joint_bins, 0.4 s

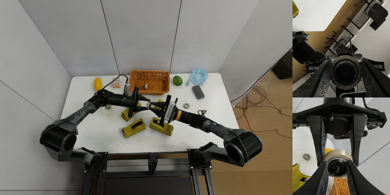R joints 28 71 -19 -49 -58 -15, 213 -32 280, 41 91 -3, 65 -27 71, 23. L joints -24 84 -51 -78 57 -24, 226 -6 279, 2 -92 -40, 65 -29 70, 40. Camera -154 -1 974, 52 0 -86, -4 -100 -2

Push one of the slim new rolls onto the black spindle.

128 128 128 128 128 128 0 128 128 128 129 127 127 139
